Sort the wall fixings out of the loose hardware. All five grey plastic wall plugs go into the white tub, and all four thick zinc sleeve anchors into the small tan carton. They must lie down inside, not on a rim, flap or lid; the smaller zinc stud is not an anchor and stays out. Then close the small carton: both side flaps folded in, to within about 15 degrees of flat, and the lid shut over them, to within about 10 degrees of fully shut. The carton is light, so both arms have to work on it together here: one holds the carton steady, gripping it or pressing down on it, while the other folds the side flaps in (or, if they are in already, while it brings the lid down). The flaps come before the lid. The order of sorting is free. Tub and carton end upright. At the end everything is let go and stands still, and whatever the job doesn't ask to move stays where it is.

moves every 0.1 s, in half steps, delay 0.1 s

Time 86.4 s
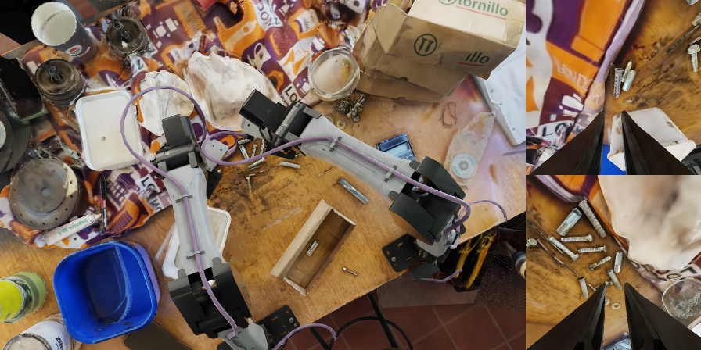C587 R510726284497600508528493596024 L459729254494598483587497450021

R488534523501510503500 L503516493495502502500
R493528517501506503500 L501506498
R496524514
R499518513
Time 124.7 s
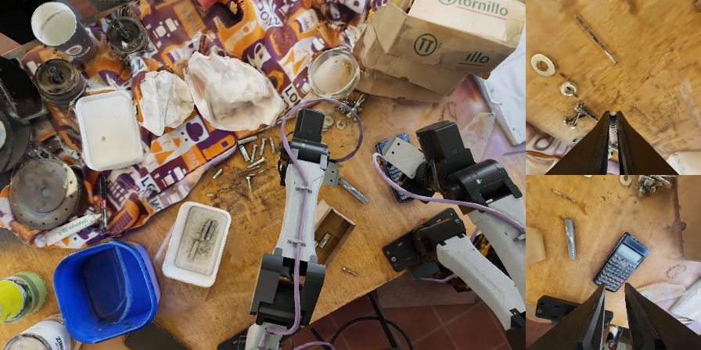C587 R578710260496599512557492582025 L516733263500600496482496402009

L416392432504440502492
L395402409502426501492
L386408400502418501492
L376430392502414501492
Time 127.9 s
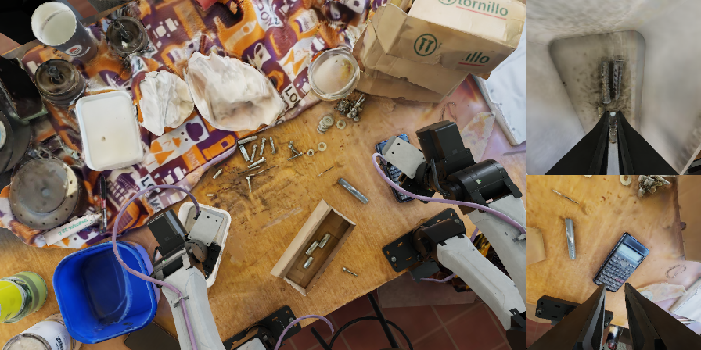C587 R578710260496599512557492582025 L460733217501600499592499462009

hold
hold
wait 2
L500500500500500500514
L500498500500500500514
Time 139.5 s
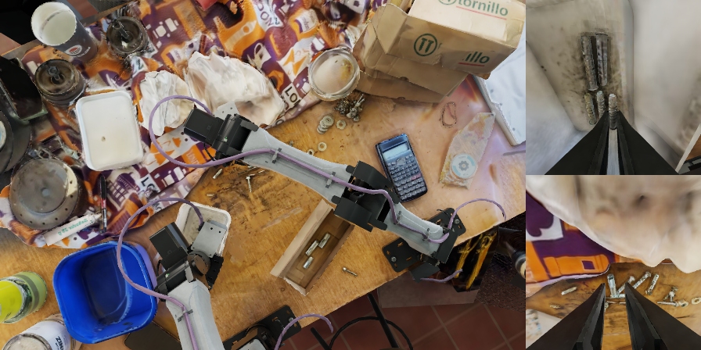C587 R486730278501600506592497540025 L461734211501600498592499460009

R502514496 L496490505
R503508499 L496490505
L496492505
L498496504
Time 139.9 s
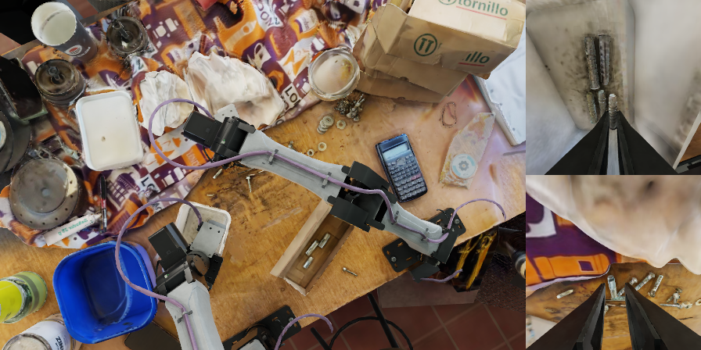C587 R486732277503600506591495540025 L461733211501600499592499461009

hold
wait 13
R493500495500488500500 L500500500500500500517
R489504491500476500500 L500500500500500500517
R489506491500478500500 L500498500500500500513
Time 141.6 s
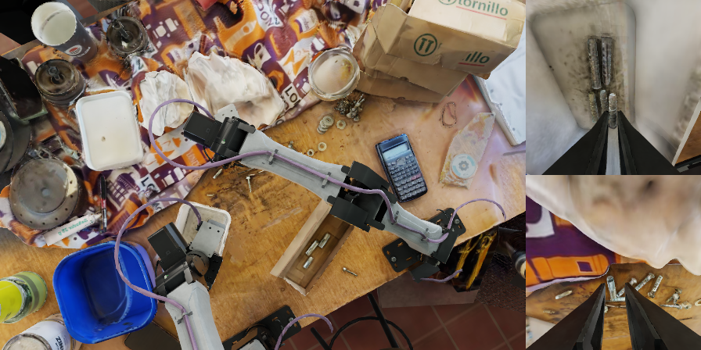C587 R486732277503600506591495541025 L460732211500600499592499461018

R490508494500482500500 L500494500
R492510494500490500500 L498482510
R494512498500492500500 L497468518498496499500
R495512496 L496442524498494499500
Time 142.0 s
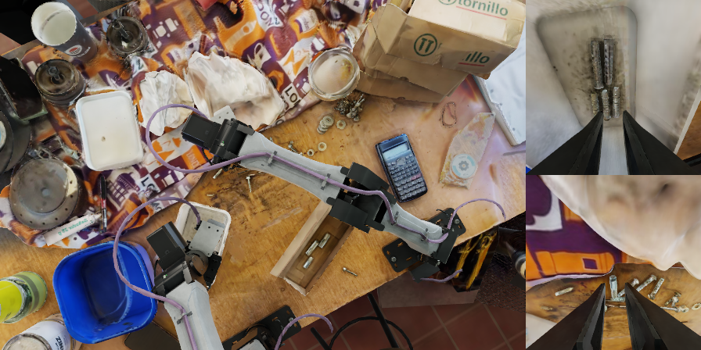C587 R485732276502600506588495547025 L460731212500600500592500462024

R498514495 L500424522496492498500
R498520495 L505416509495492496500
R498526495 L509414499493494495500
R497526497 L512428492493494495500
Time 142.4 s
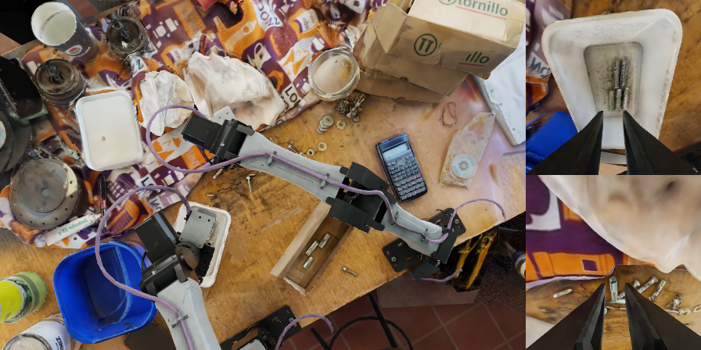C587 R485733276502600507588495548025 L457719219498600502594502465024

R497528497 L515444491492496494500
R495524496 L515470491492496494500
R495526496 L510484496493496495500
R497522497 L509496495495498496500
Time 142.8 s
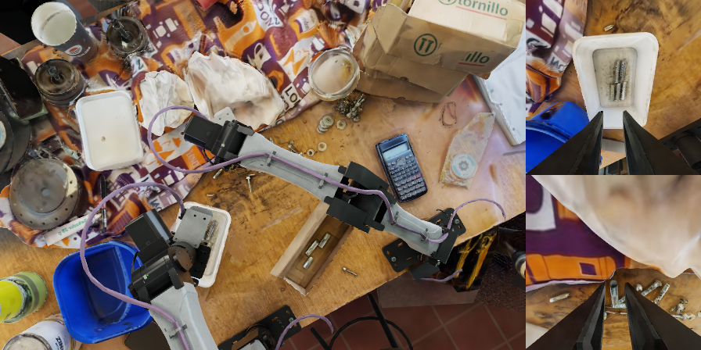C587 R485735276502600507588495548025 L457710220499600501594501467024

R498520495 L508500497
R500520496 L506504496
R500518494 L505504498
R500520494498496495500 L504504500
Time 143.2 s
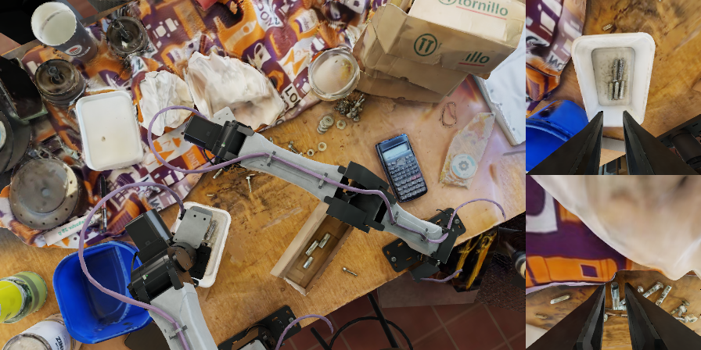C587 R485736276501600507588496548025 L458709219500600500595500468024

R500518494498496495500 L504504500
R500516494 L503504499
R496504498 L503504499
R496504498
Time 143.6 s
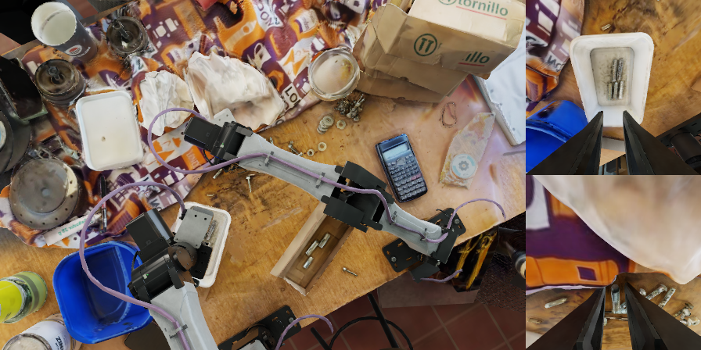C587 R485737276502600507587495549025 L458709219501600500595499468024

R496504498
R496504498
hold
hold
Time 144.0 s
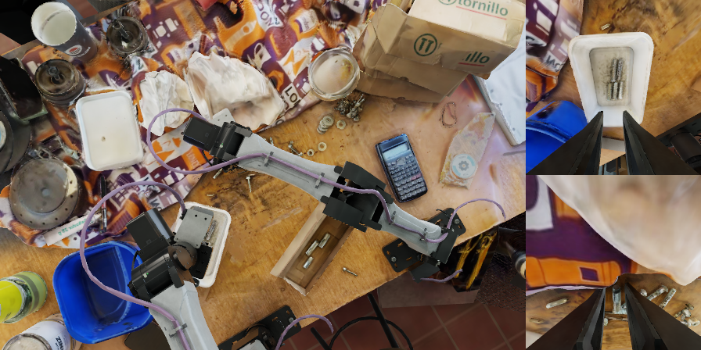C587 R485737276502600507587495549025 L458709219501600500595499468024

hold
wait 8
R501502498500500500494
R501502498500500500494
R503502499498500499488
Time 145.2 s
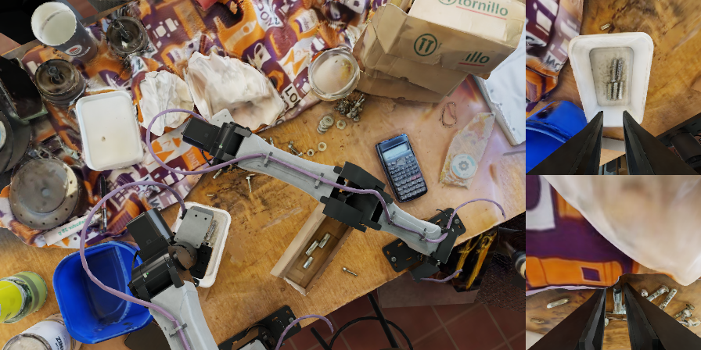C587 R484737276502600507587495550022 L458709219501600500595499468024

R506502500498502499491
R506502500498502499495
R507502503
R507500503
